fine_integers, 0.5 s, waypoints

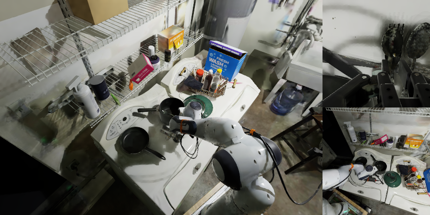R 509 -131 37, 19 13 -97, -33 94 6, 16. Camera 92 306 1056, 51 -36 -78, -58 -81 0
50890,-13117,3687,-4828,28844,1430,1617

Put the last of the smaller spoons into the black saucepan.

51899,-12988,1909,-4528,29050,1432,1556
